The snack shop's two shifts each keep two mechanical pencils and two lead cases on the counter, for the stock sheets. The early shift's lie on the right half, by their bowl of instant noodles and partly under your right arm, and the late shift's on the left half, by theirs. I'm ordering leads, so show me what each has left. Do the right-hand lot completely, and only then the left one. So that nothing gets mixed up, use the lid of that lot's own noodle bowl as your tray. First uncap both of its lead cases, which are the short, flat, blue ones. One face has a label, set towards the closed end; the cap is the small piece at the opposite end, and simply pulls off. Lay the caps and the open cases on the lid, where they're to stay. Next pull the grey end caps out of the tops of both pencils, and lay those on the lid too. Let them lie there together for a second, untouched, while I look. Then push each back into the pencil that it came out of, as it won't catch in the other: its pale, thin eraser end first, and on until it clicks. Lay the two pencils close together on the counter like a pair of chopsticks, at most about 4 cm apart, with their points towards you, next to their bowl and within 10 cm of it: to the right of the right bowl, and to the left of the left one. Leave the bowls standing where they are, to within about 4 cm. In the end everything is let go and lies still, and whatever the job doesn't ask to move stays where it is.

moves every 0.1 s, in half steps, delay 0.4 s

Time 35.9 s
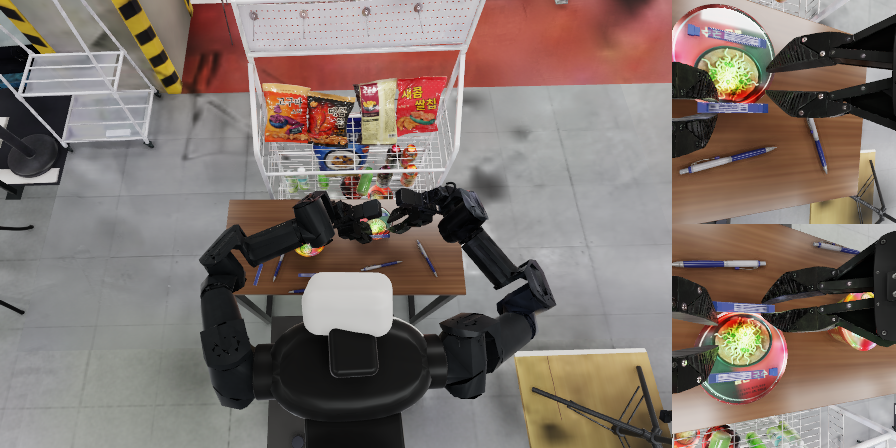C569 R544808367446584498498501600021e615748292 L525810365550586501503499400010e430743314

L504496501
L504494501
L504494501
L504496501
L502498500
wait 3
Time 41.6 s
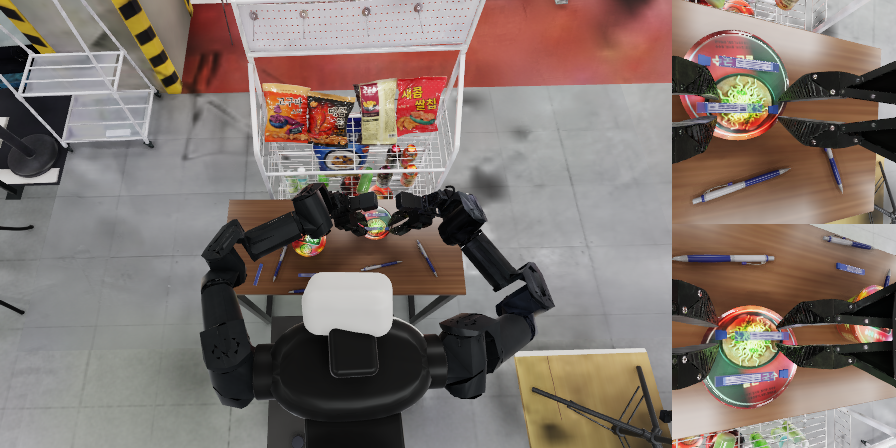C569 R544812367447585499498500600017e615749290 L525812367549587501502500400017e430742315

R498506395500480490500 L493480398501500492500
R497534397500480490500 L498482405498502490500
R496562410500482490500 L499488429499502492500
R498566434497488494500 L497494468
R499554454497492496500 L500498486
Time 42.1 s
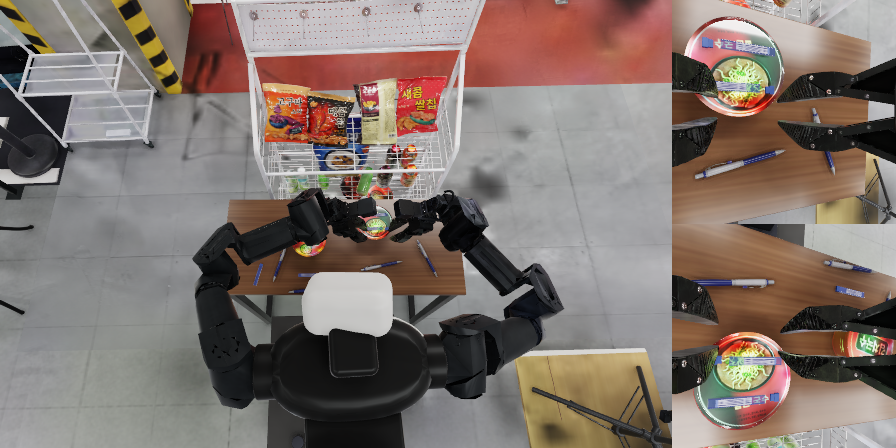C569 R544809354452588495489499599022e619747287 L524807355552586502502501400021e425743313

R505530481
R502512490
R504502499
R504502499
R504502499
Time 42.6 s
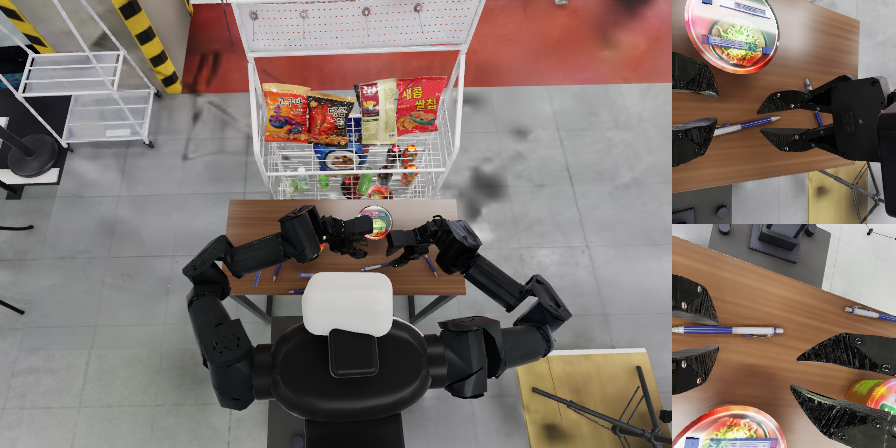C569 R543821340457590491479500598023e622746280 L523805346555584501501501400021e420747307

R504502499
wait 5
R493510497
R487520496
R487518494
R487516494
R487516496
R487516494
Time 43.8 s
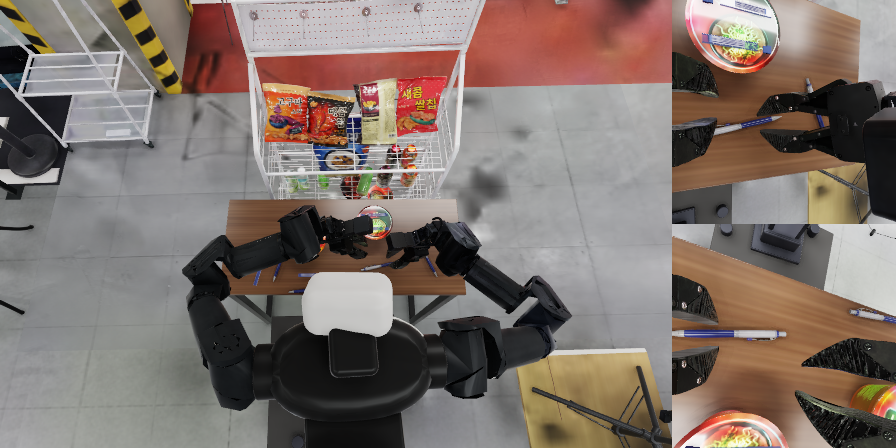C569 R543824340457590491479500598023e621747280 L523806346555584501501500400021e420747307

R491516495
R489514496
R489512496
R491510497
R495512497
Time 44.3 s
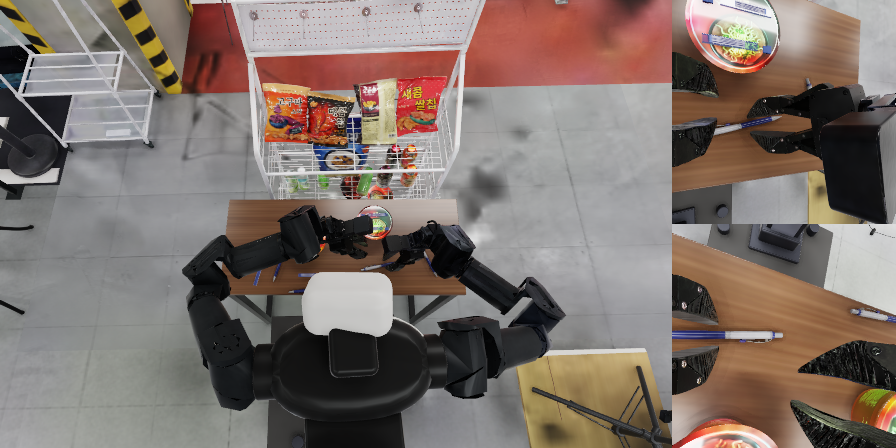C569 R541827340457590491479500598023e620749280 L523806346555584501501500400021e420747307

R495508497500498500477
R495504497498498500477
R496500499498500500484
R496500499500500500493
R496500499500500500493
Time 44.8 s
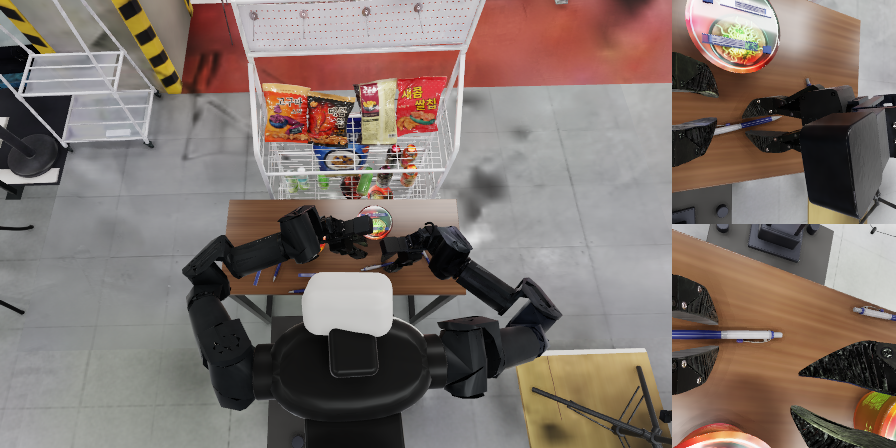C569 R540829339458590491479500598013e619751280 L523806346555584501501500400021e420747307

R498500498500500502493
hold
hold
hold
hold
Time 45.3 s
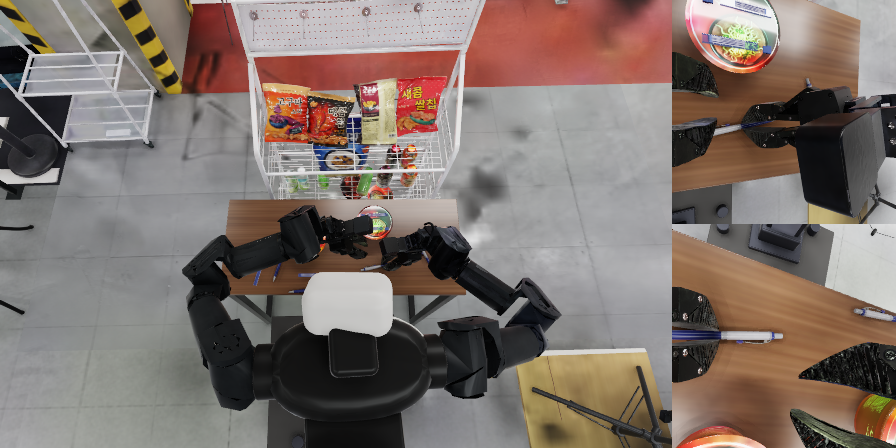C569 R539829339457590491479500598009e619751280 L523806346555584501501500400021e420747307

R500492502 L496504501500500498496
R500484502 L494508499
R503458508500504500493 L492510499499500496500
R507438517500510500493 L494508499499500494500
R511422533502520500493 L494506501
R516416538502526502493
R511432533502520502493
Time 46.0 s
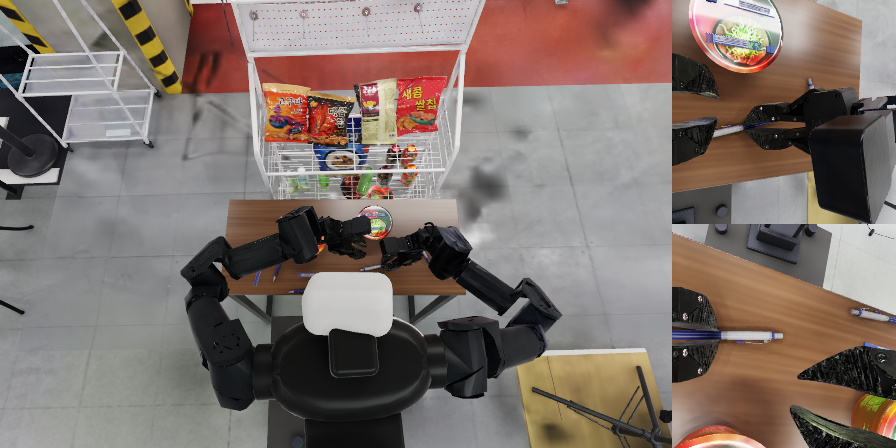C569 R540827339457590490480501598009e619750280 L523807346556583501501500400018e418748306

R510452523502514500493
R502476510502506500493
R499488506
hold
hold
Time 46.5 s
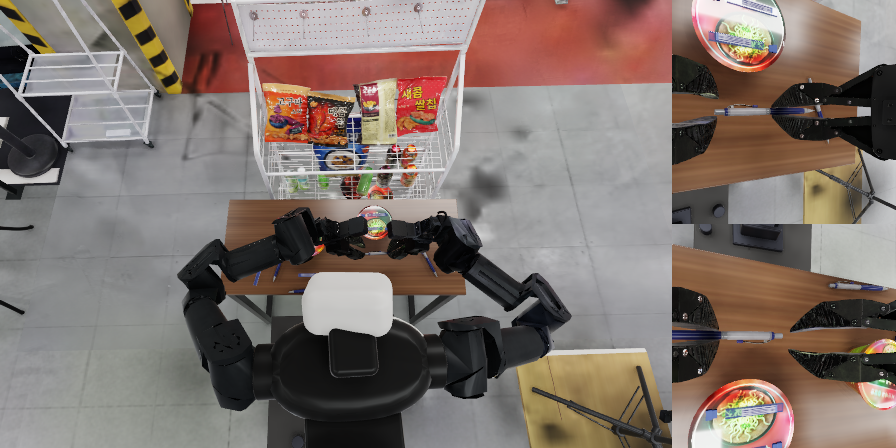C569 R543811346456590498498501600009e622747281 L522807346557582501502500400018e417748305

hold
L504508499
L510514498
L512516496
L512514498
L506508499502500500482
L502504498500500500482
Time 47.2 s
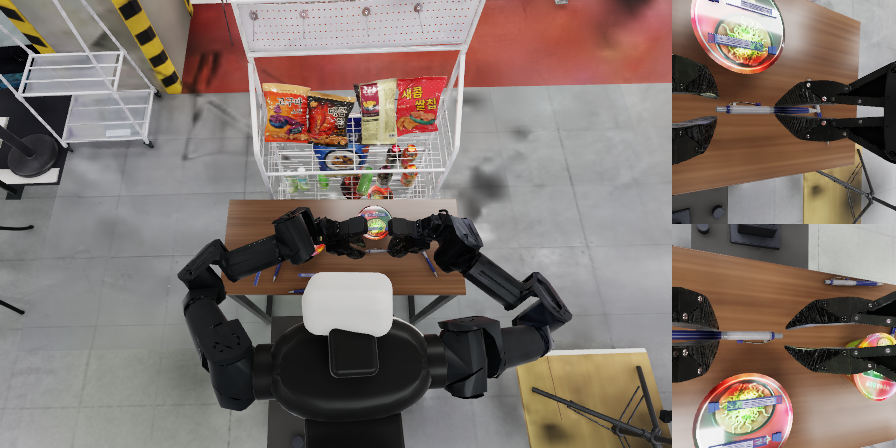C569 R543809346456590499498500600009e622746281 L522808346557582501502500400018e417748305

L500502498500500500488
hold
hold
hold
L496502499
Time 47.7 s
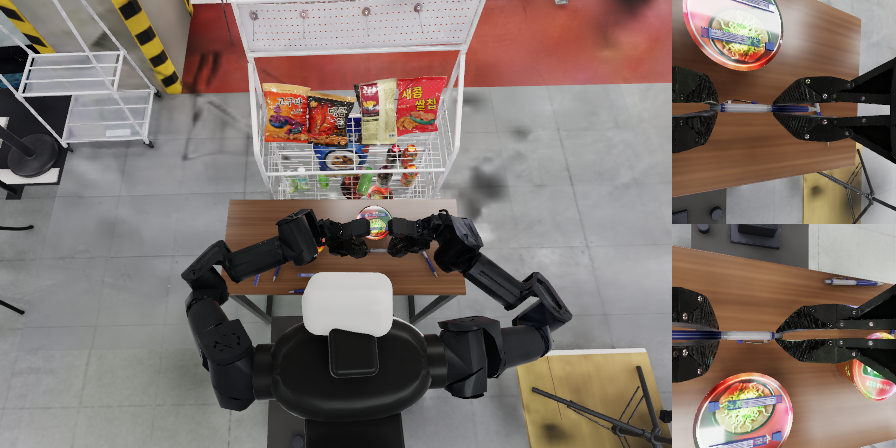C569 R543809346456590499498500600009e622746281 L524810346558582501502500400005e418749305

L490502500
L486502498
L484500498
L484500498
L488500500
L490500500
L490498498
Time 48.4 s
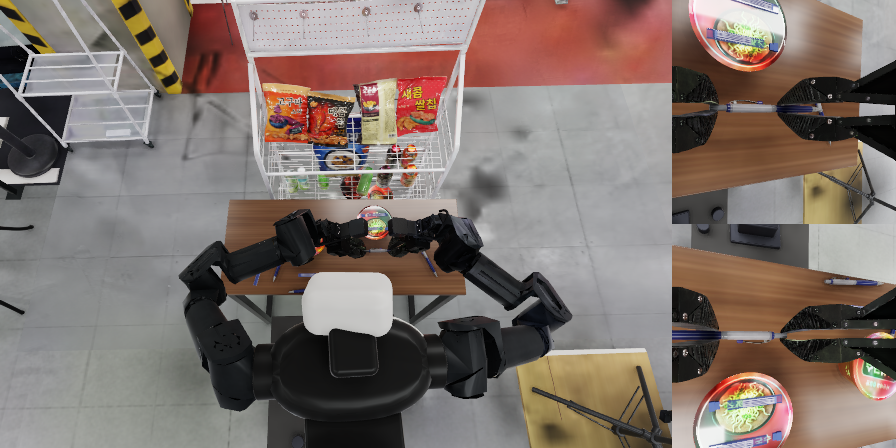C569 R543809346456590499498500600009e622746281 L521810346557582501502500400005e416749304

L494498499
hold
hold
hold
hold
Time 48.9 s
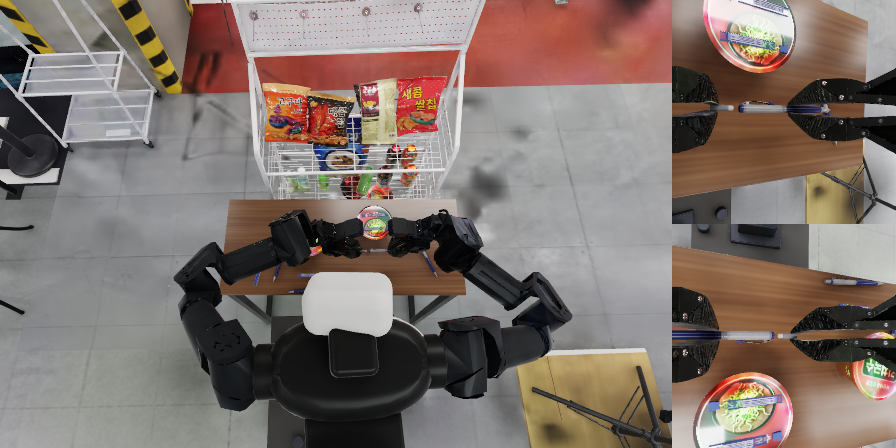C569 R543809346456590499498500600009e622746281 L519811346557582501502500400005e415748303

R501520492 L513494516
R502538486 L525488535
R504556475 L534484553
R504560473 L538484561
R504564471 L538486565
R503548477 L528490548
R502536484 L528502548
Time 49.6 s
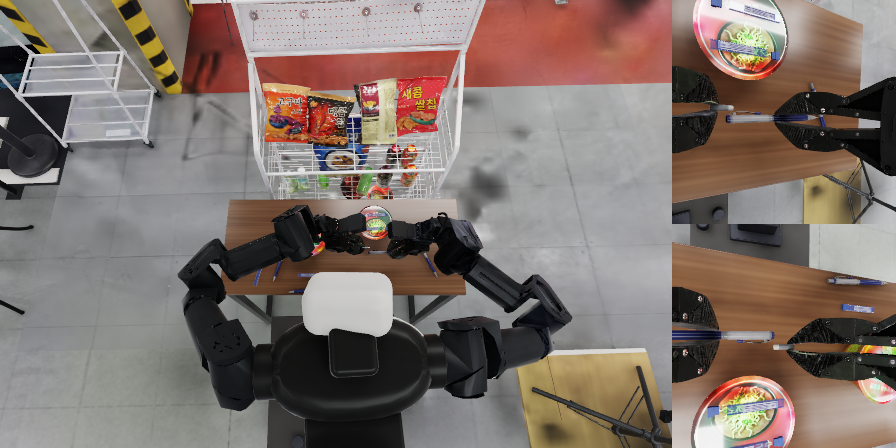C569 R543814345456590501498499600009e622747279 L523808351558582500502499400005e419747307

R499526492 L530512550
R499526492 L530512548
R499522492 L520510541
R499516492 L512506526
R499512494 L509512519
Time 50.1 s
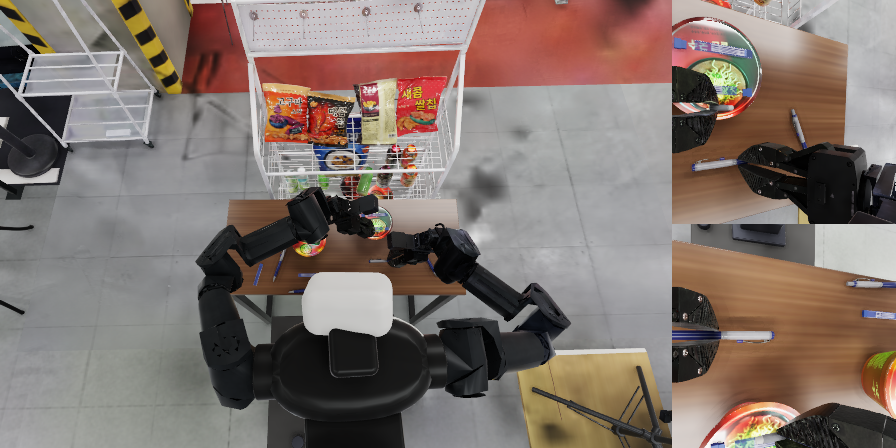C569 R544825341456590500498499600009e622749276 L533807365558581501501500400005e431744314

R497510496 L509516517
R497508496 L508518515
R497508496 L506514513
R497506496 L503512510
R497506496 L503510510
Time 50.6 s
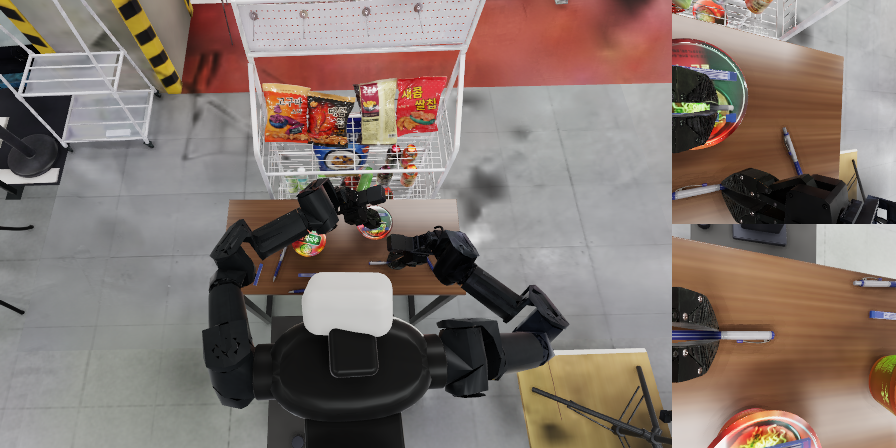C569 R544828341456590500498499600009e621750275 L537810371558582501502500400005e438743317

R497506496 L503508508e505488509
R497506496 L501510504e503488508
R497504496 L497512505
R497504496498500500514 L496510503500500502514
R499504496498500500514 L498504502500500502511
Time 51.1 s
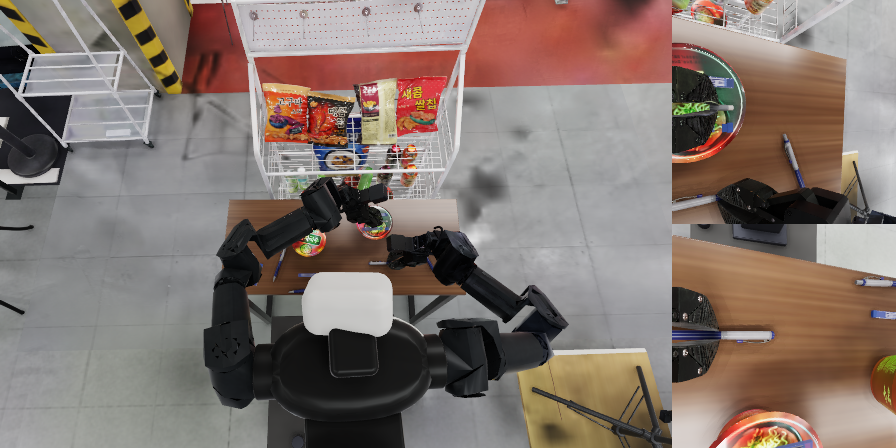C569 R544828341456590500498499600009e621750275 L538813373558581501502500400005e441743317

R500502498500500500511 L500502502500500500508
R500500498500500500505
hold
hold
hold
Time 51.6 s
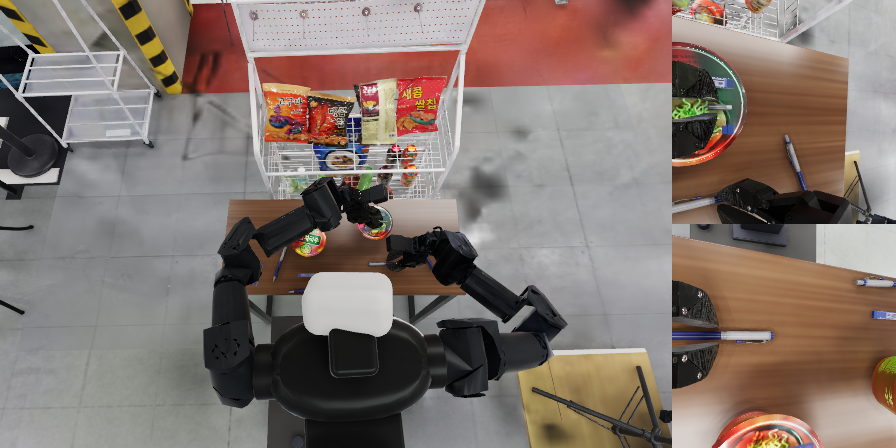C569 R544829340456590499498500600019e621750275 L538814374558582501502500400013e441741318

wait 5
R500490500 L500486500
R500480500 L500472500
R508480501500506500500 L494470487502500500509
R514484502500512500500 L486480476502500502509
R538486500500536500500 L469486442500500502507
R557486501500554500500 L459484415
R574490497500564498500 L450484400498502502500
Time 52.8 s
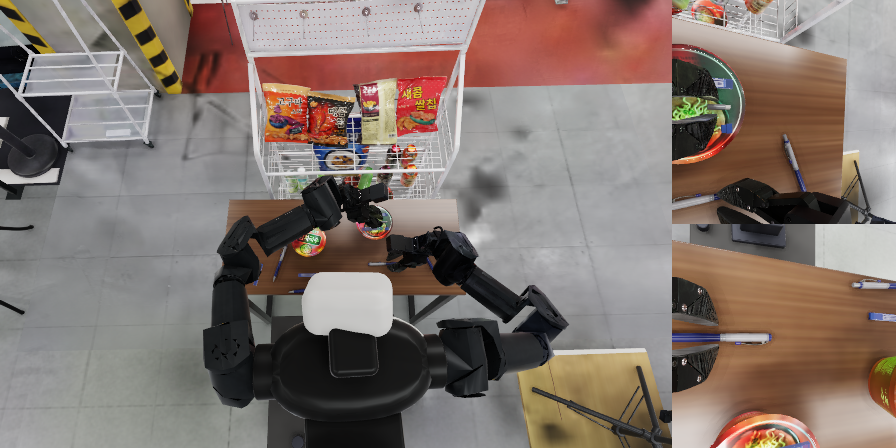C569 R545826340456590500501500600020e622750272 L537810372557582501502500400017e436742317

R576492496500570500500 L454482396
R576492495500572502500 L466484420500502502500
R578492496500572500500 L475490443
R578490496500570500500 L490492475
R574490497500570502500 L497498492
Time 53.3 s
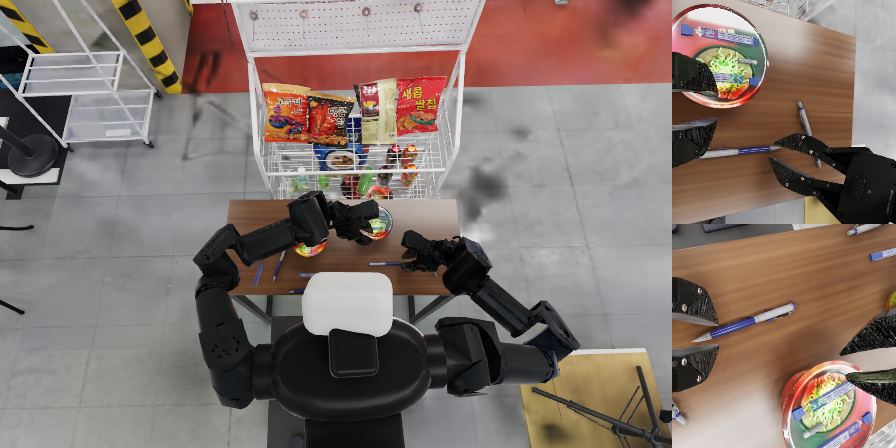C569 R561823341463590523552500585020e620753259 L525807351555584500501499400021e424744312

R557492499502554502500
R537492502502536502500
R516496502500516500500
R504498501
hold
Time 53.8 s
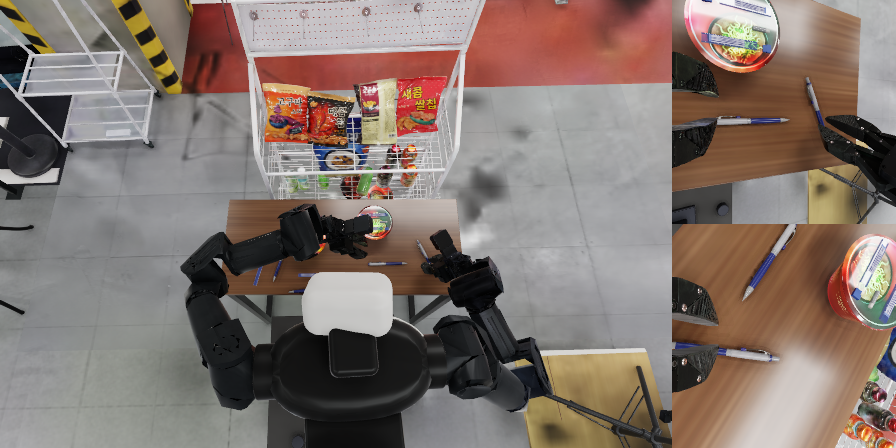C569 R578822340479590538588500547020e609763246 L523806346555584500501499400021e419745309

R504498501
hold
hold
hold
hold
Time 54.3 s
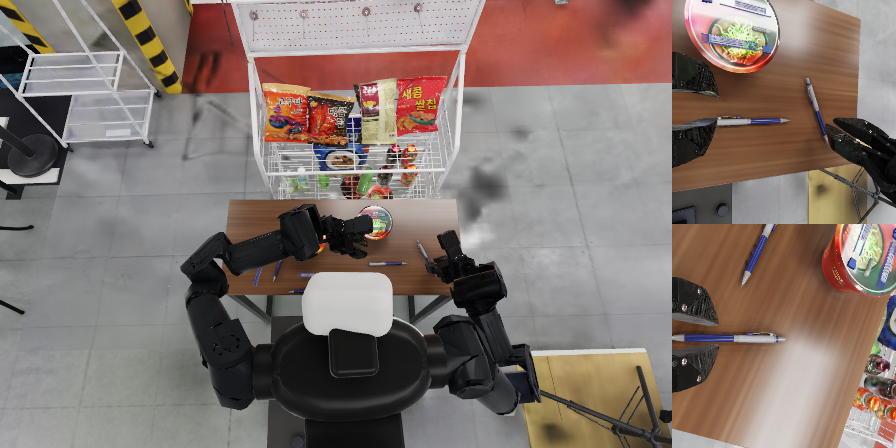C569 R580821340482590540591500541020e605766244 L523806346555584500501500400021e419745309

hold
hold
hold
hold
R499510506
R496520515
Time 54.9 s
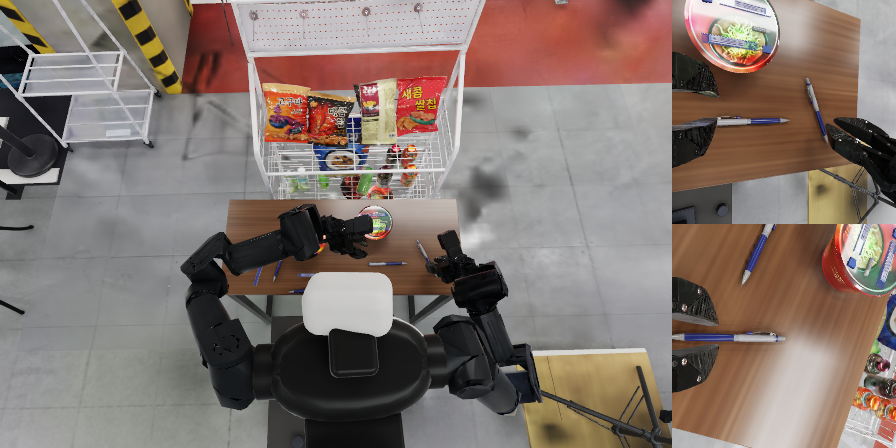C569 R580821340482590540591500541020e605765244 L523806346555584500501500400021e419745309

R494514513
R494514511
R494514513
R492516511
R494512511
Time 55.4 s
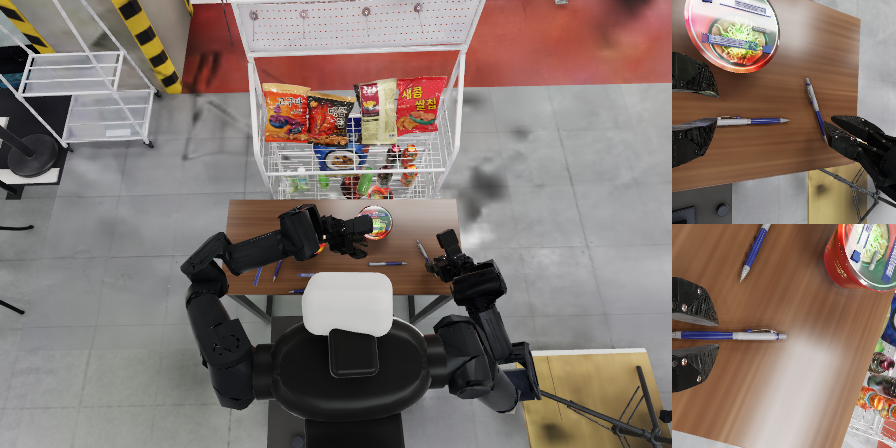C569 R580824342483590539591500541020e605766245 L523806346555584500501500400021e419745309

R493512509
R495510509
R495508507
R495510507
R495506505502500502480
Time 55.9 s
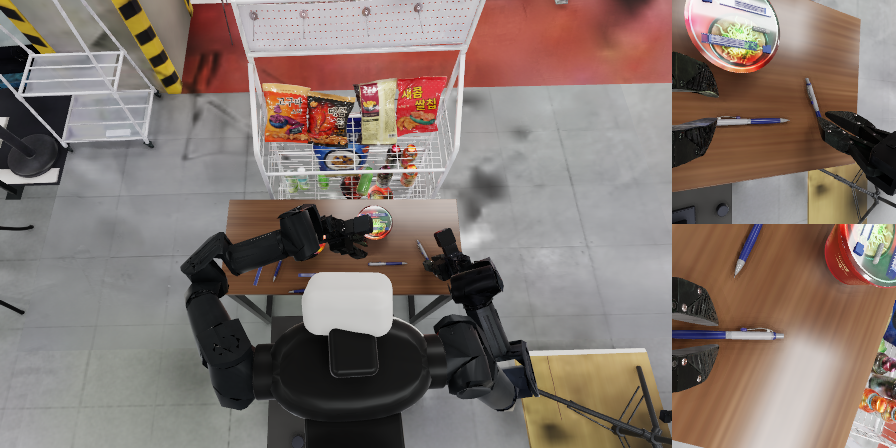C569 R579828343483590539591500541020e604767246 L523806346555584500501500400021e419745309

R496502503502500502480
R498500500500500500486
R498500500500500500493
R496500501500500500493
R496500501500500500493
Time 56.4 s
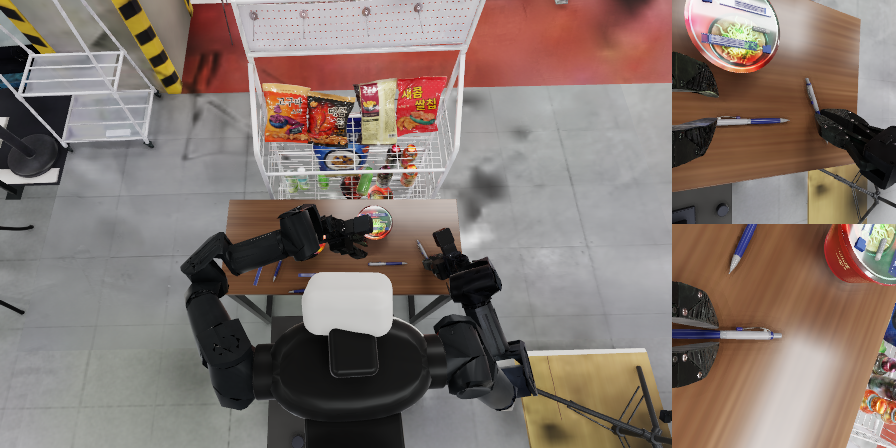C569 R579829344482590540591500541009e604767246 L523806346555584500501500400021e419745309

R496500501
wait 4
R498488500 L496504499500500498496
R498478500500498500493 L492508499501500496500
R477462506502476502493 L490510500
R459452508502456500493 L492508501501500496500
R439454509502438498493 L496504501
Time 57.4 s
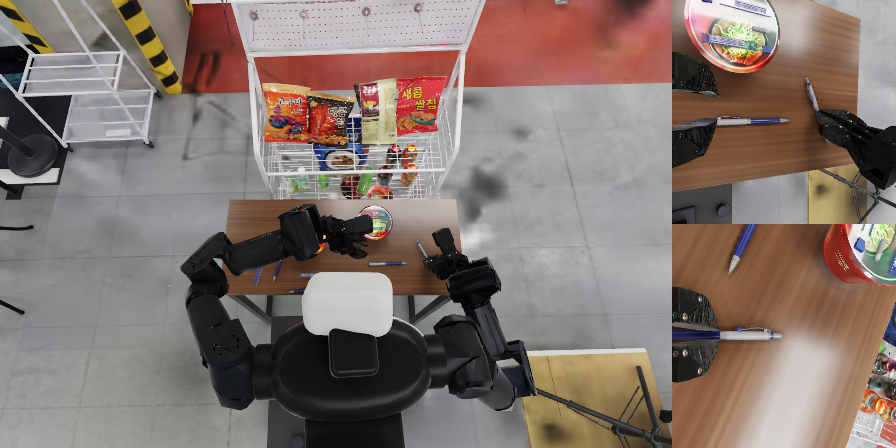C569 R579829344483590539591500541009e606766248 L523806346555583500501500400021e419745308

R422458508502426500493 L496504501
R422462506502420498493
R424464505502420498493
R424464507500422498493
R426464507500424498493
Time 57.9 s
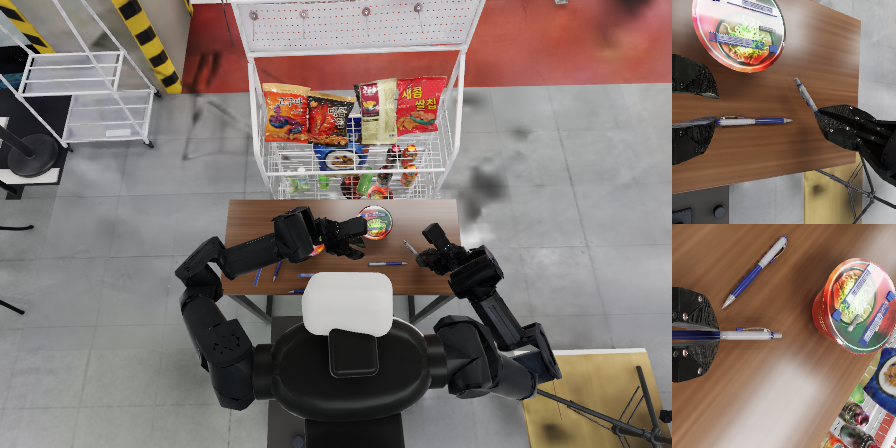C569 R565819345466589529567501575009e617755259 L521808346557582501501500400018e416746306

R443470509502442498493
R461480508502460500493
R479490505500480500493
R495496505
hold
